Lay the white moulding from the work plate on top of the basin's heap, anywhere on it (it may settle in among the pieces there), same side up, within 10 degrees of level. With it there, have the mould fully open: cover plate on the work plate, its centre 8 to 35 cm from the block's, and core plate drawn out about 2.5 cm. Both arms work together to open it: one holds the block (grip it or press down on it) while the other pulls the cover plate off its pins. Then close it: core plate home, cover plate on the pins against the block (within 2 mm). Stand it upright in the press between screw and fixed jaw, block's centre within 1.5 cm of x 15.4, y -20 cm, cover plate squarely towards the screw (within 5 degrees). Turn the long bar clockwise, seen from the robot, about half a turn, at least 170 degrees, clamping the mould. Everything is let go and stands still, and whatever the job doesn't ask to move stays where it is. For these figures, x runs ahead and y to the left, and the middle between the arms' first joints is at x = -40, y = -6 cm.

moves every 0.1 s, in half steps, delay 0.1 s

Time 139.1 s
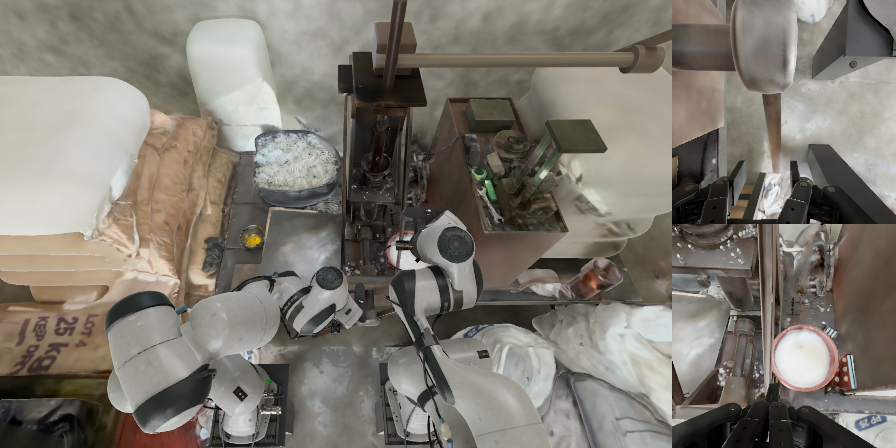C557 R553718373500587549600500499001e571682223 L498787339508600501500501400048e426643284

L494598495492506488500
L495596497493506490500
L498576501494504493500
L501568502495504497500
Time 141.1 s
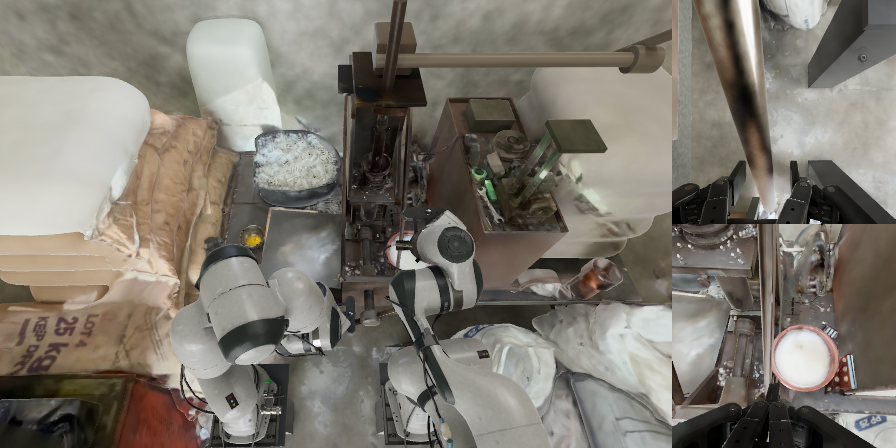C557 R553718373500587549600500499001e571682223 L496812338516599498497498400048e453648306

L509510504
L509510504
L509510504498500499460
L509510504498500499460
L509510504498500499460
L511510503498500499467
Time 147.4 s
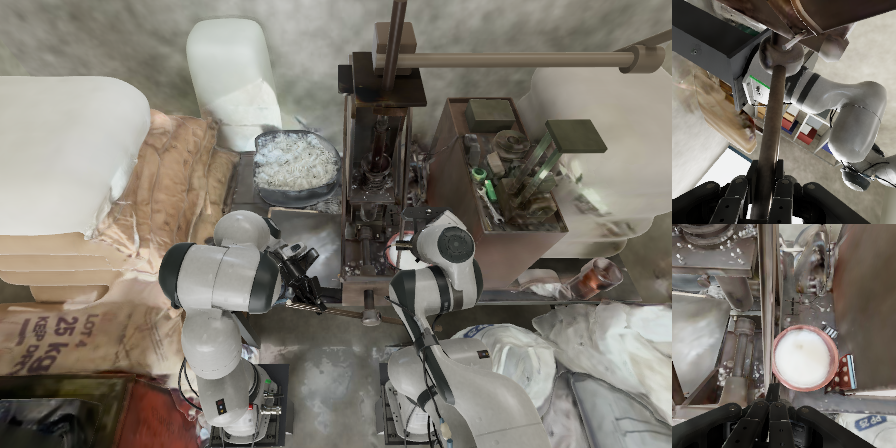C557 R553718373500587549600500499001e571682223 L488756337563520425551417521021e441648317

L529450485457468537490
L533452486459466539490
L535454486461464538490
L538456487464464540490
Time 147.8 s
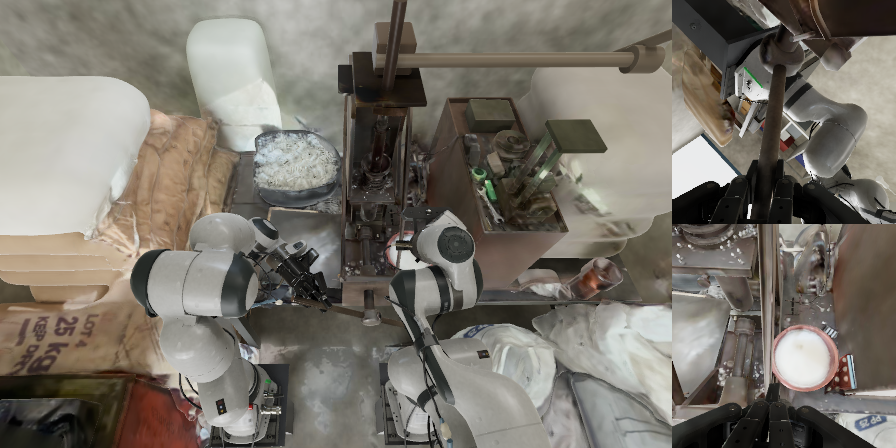C557 R553718373500587549600500499001e571682223 L492749337569518430560432542021e428645312

L542456488466462541490
L551456487467464543490e331514412
L555458488469464542490
L561458487467466543490
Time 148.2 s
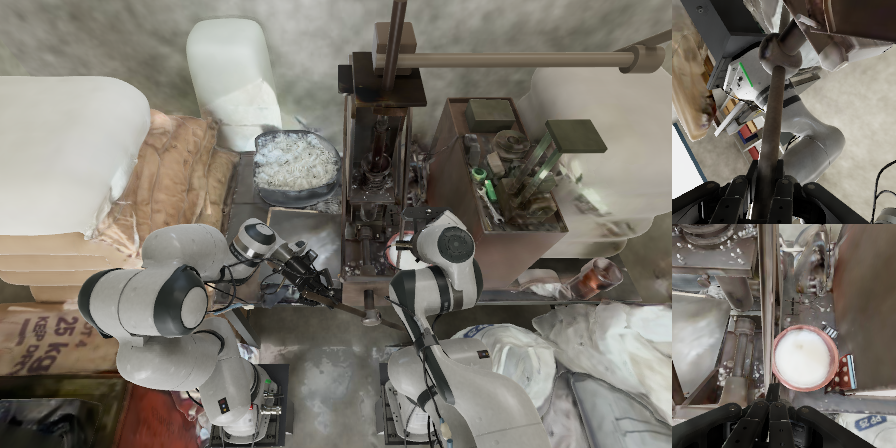C557 R553718373500587549600500499001e571682223 L499743337575522438564452560021e410645303

L565460487466464541490
L571464488464464540490
L576468488463464538490
L582474489465462537490
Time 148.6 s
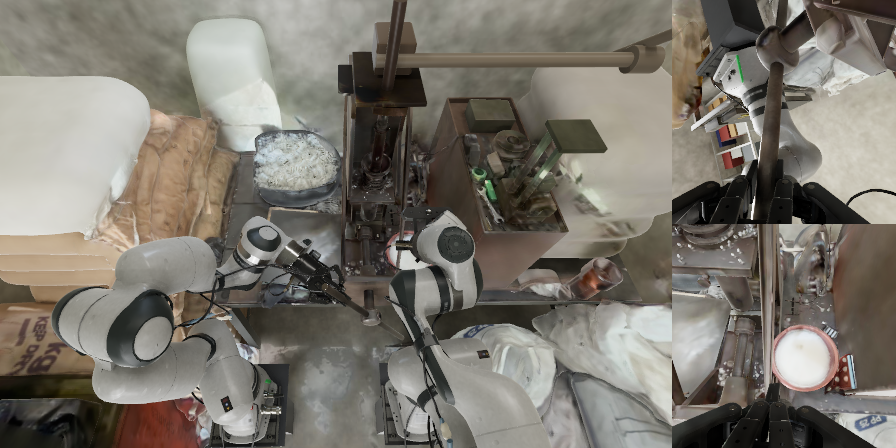C557 R553718373500587549600500499001e571682223 L507738338578528445562471573021e401646296

L587480490467460537490
L589490491468458532490
L591498490470458527490
L570504490475464520490
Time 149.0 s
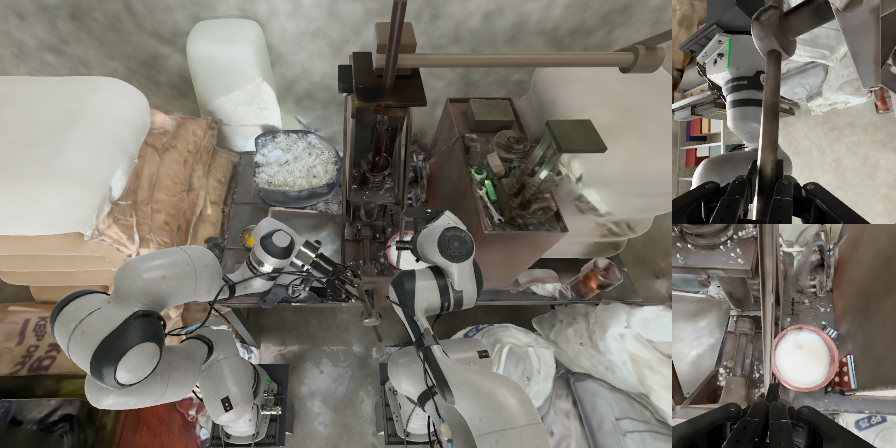C557 R553718373500587549600500499001e571682223 L522733338583535456549494587021e400646292

L571516492480466516490
L572524492482466516490e523492508
L573528493482466516490e532490510
L577540494486466517490
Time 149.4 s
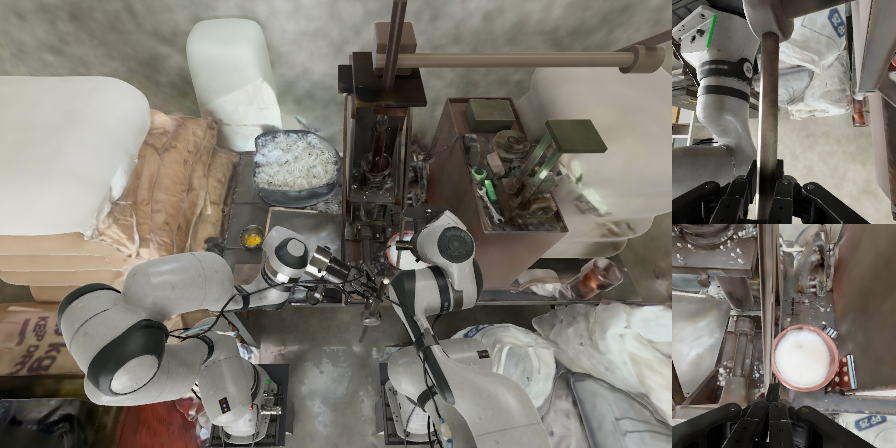C557 R553718373500587549600500499001e571682223 L533733338587536467534503594021e403646292

L582550495489468518490
L577556494493470519490
L577570494498474521490
L574582497502476522490
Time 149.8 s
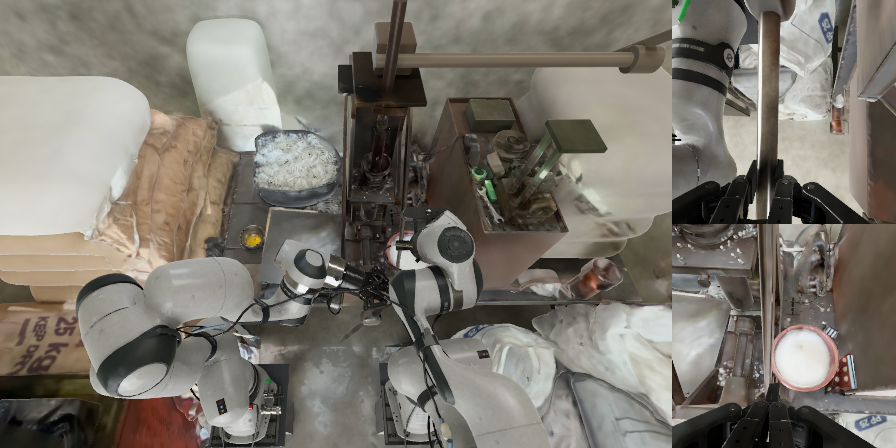C557 R553718373500587549600500499001e571682223 L545736339590538479519509598021e410644293

L568586497504478522490
L563600496505482526490
L557612496507484531490
L551614496508488533490
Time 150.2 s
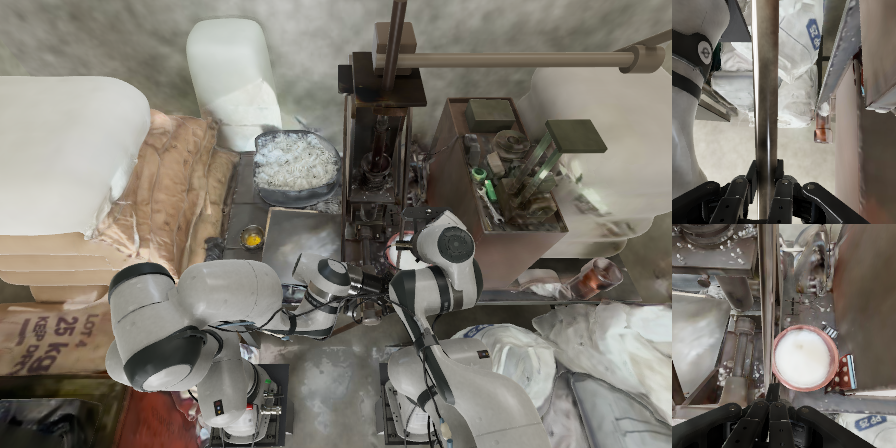C557 R553718373500587549600500499001e571682223 L556743339589544489509508599021e423643296

L543626496507490540490
L536636496506492544490
L530634496505494546490
L522642496504492549490
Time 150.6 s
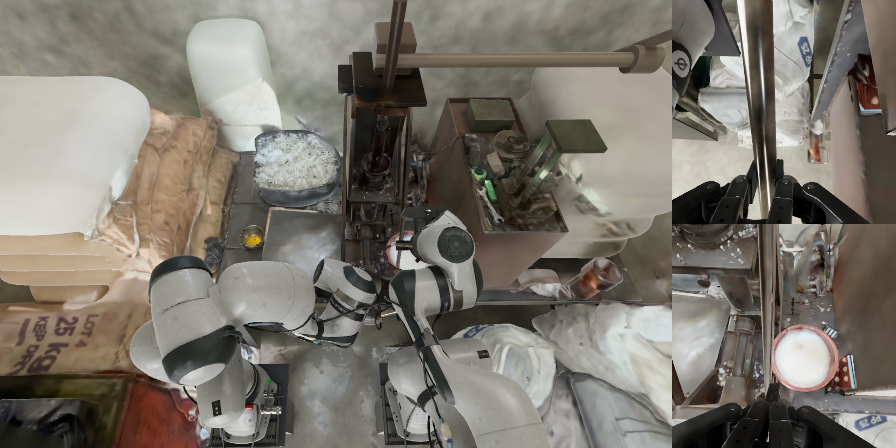C557 R553718373500587549600500499001e571682223 L565753339583555493505505600021e438644298

L513640494504494551490
L505634494504494549490
L496612495503494541490
L490596495504494534490
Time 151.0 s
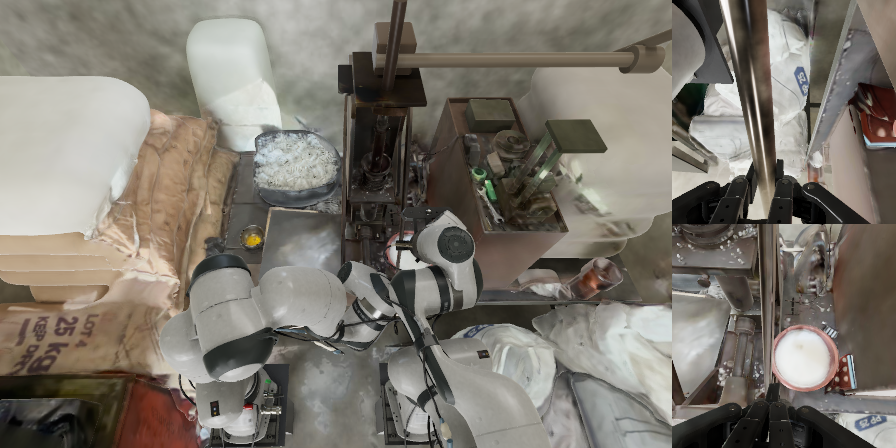C557 R553718373500587549600500499001e571682223 L571767339572569494503505600021e452647300

L486582494503494530490
L484568494504494528490
L486558494503496526490
L488550493504496522490
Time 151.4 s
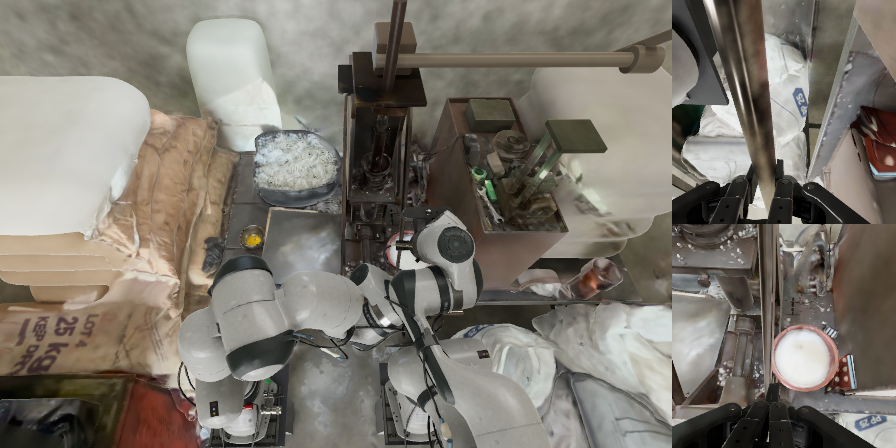C557 R553718373500587549600500499001e571682223 L572775339564577494503505600021e459650301

L490542493504496520490
L492538494505496517490
L496534493504494515490
L494532493504494513490
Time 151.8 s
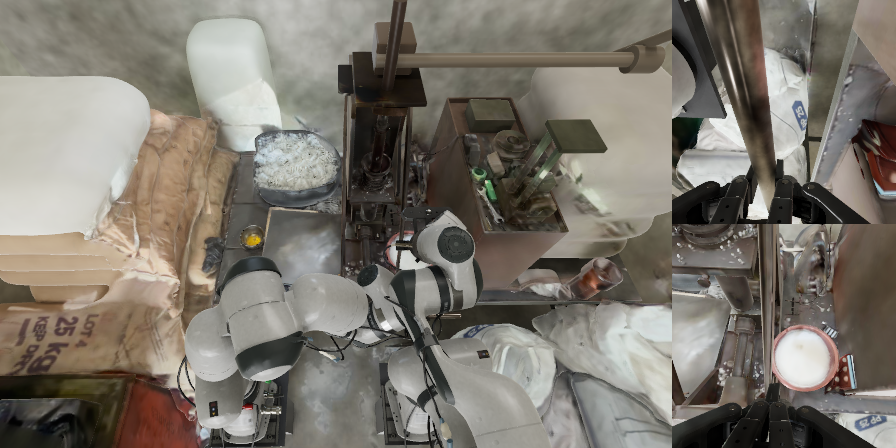C557 R553718373500587549600500499001e571682223 L572779339559580494502505600021e462651301

L494532493503496512490
L492532494503496512490
L488532493503496510490
L486532494503496510490
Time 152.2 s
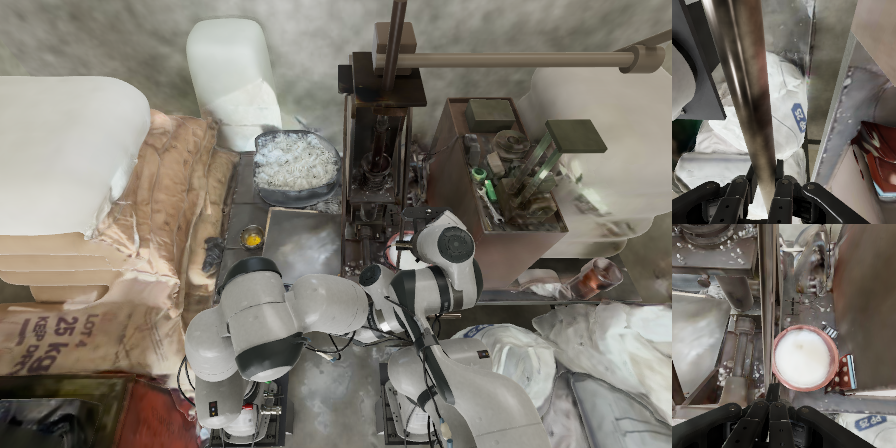C557 R553718373500587549600500499001e571682223 L572779339558581495502505600021e462651301

L500500500500500500490
hold
L498498501
L498498499
L496496499
L494494500
L494494500
L494494500
L494494500
L494494500
L494494500
L494494500
L494494500
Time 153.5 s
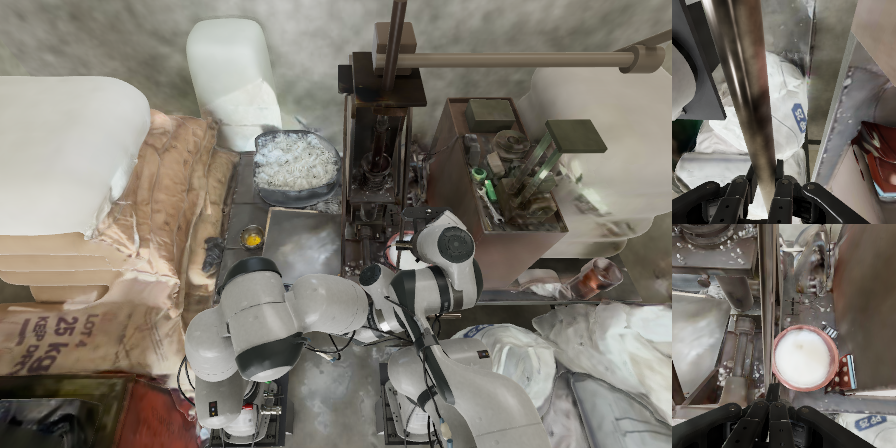C557 R553718373500587549600500499001e571682223 L572779339558581494502505600021e462651301

L494494500
L494496500
L494496500
L494496500
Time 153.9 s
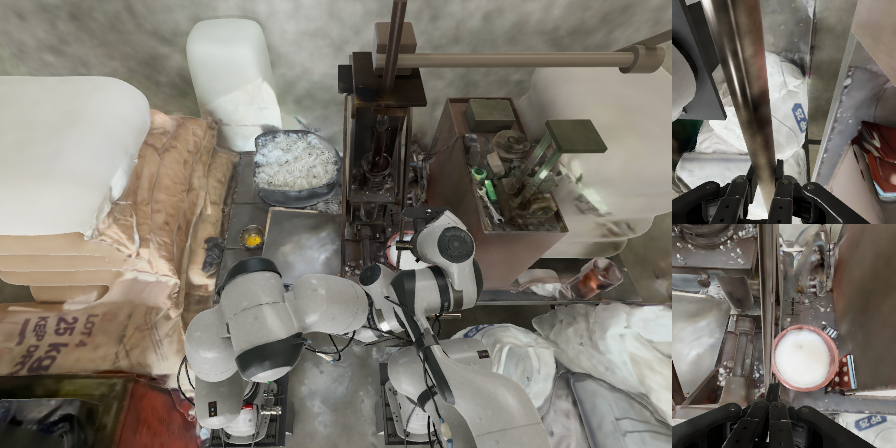C557 R553718373500587549600500499001e571682223 L572779339558581494502505600021e462651301

L494496500
L494496500
L494496500
L494498500
L494500500
L494502500
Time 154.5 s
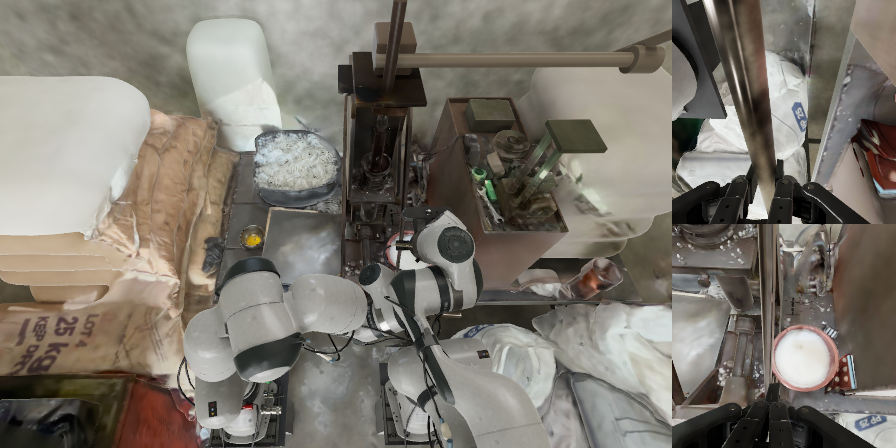C557 R553718373500587549600500499001e571682223 L572778339558581494503505600021e462651300

L494504500
L494504500
L494506500
L494506500
L494506500
L494506500
L494506500
L494506500
L496506499501498502534
L496506499501498502534
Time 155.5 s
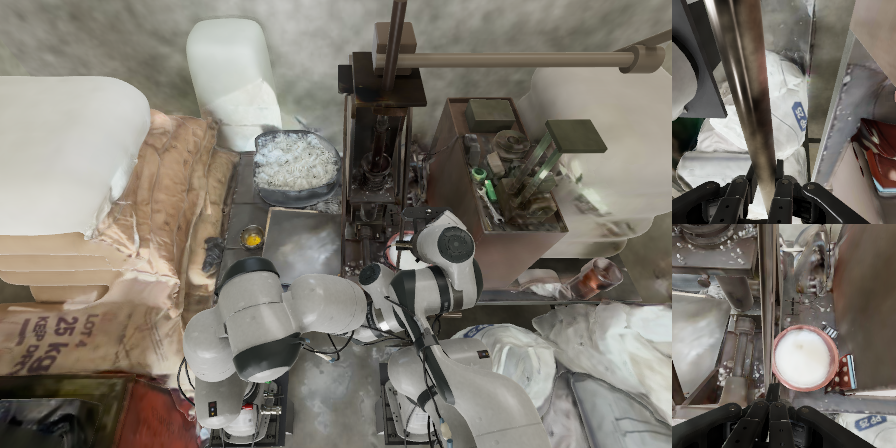C557 R553718373500587549600500499001e571682223 L572778339558581494503505600021e461651300

L496506499501498502534
L502500499500500500524
L498480501500500500514
L488462501
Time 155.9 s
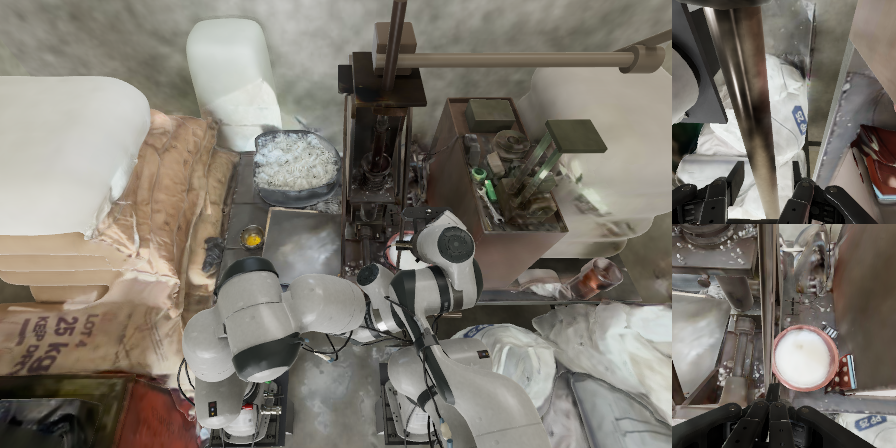C557 R553718373500587549600500499001e571682223 L570779339557582494503505600053e460650300

L472440504
L461422501
L452404499
L444392495
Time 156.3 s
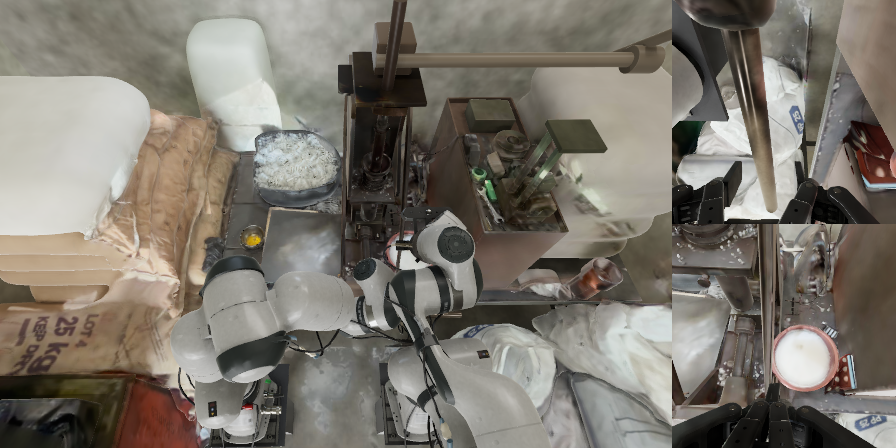C557 R553718373500587549600500499001e571682223 L565770341556582496502504600055e451647299

L441382492
L439378491
L454410492
L471446494
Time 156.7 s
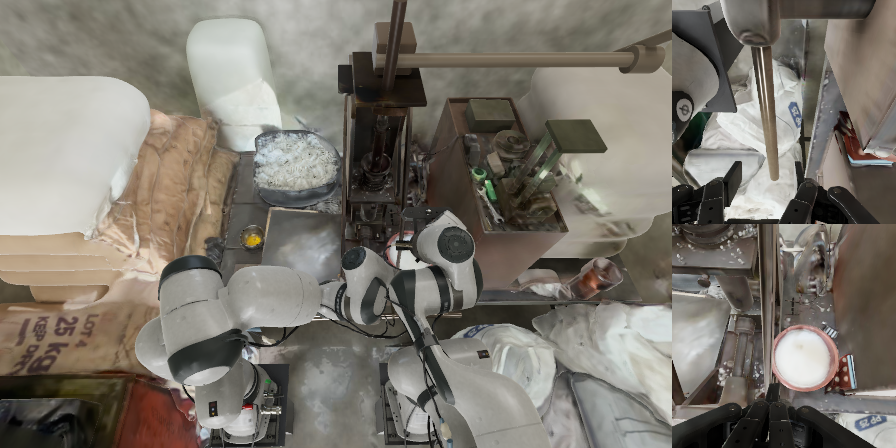C557 R553718373500587549600500499001e571682223 L558756341557582496502504600055e436643298

L486476496
L499496496
L506500500
L511498503
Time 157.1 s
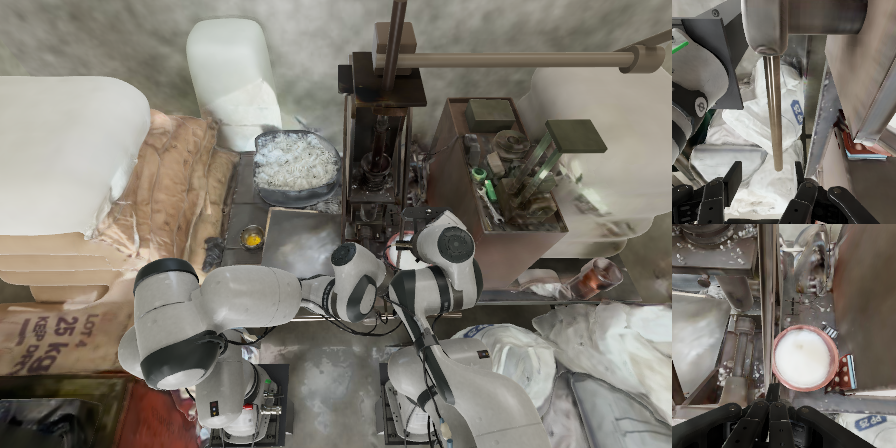C557 R553718373500587549600500499001e571682223 L554751340558581495502505600055e428642297

L513494502
L514494504
L514494504
L514494504
L514494504
L514494504
L514494504
L514494504
L512496505
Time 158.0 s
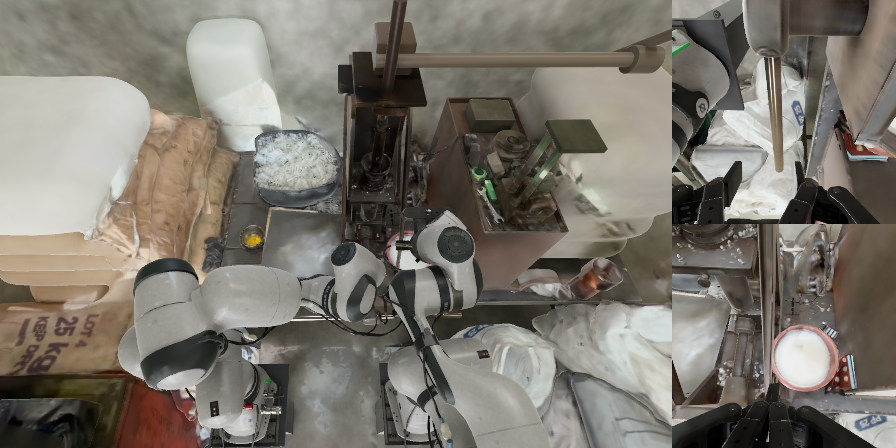C557 R553718373500587549600500499001e571682223 L554751340558582494503505600055e428642296

L509500504
L507504504
L505504503
L502504501
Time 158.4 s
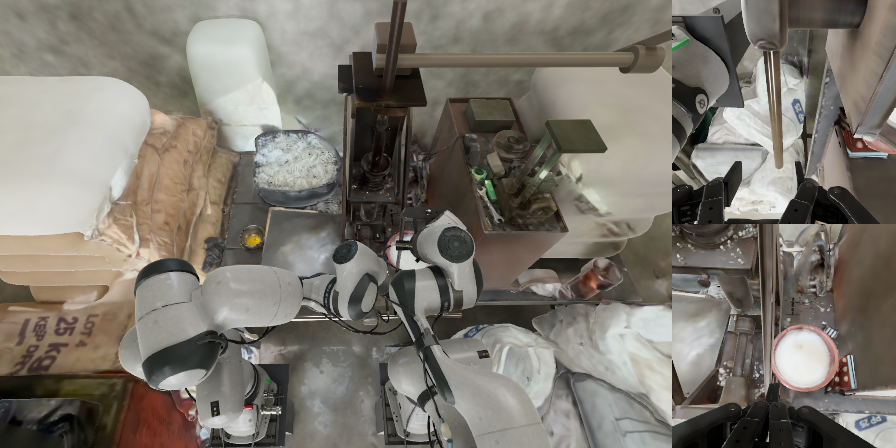C557 R553718373500587549600500499001e571682223 L555750340558581494503505600055e428642296

L502504501
hold
hold
hold
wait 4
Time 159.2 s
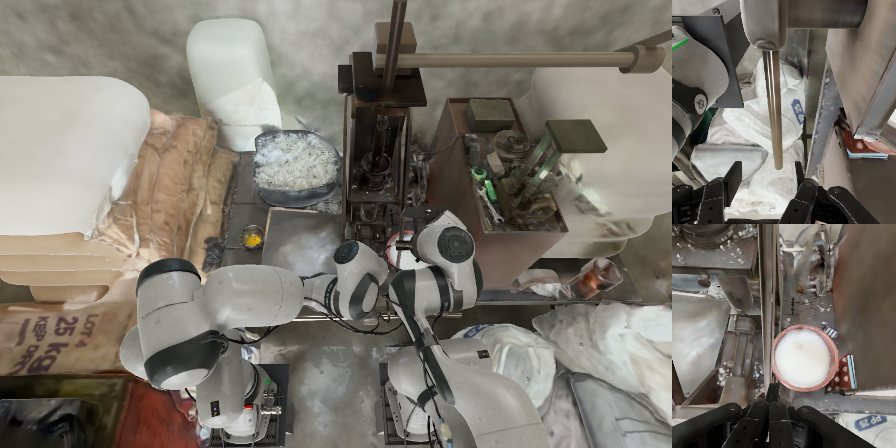C557 R553718373500587549600500499001e571682223 L555751341558582494503505600055e429642297

hold
hold
hold
hold
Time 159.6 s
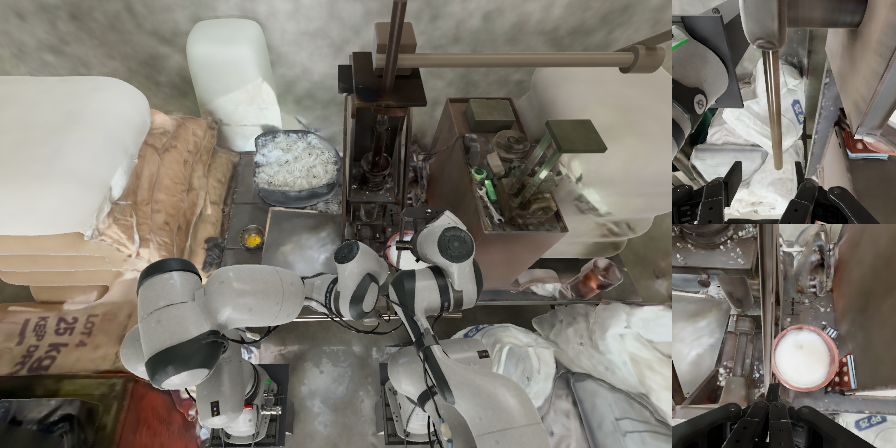C557 R553718373500587549600500499001e571682223 L555751341557582494503505600055e429642297

hold
hold
hold
